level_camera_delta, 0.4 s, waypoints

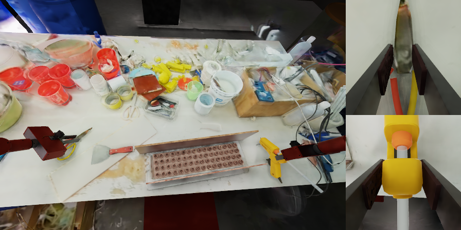R 576 627 109, 1 100 -1, 99 -1 13, 38. L -469 717 207, 32 87 38, 75 1 -66, 21. Camera 739, 6 89 45, 100 -7 0

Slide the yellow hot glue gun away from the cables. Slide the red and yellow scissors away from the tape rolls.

R500500500500500500462 L500500420499493500479
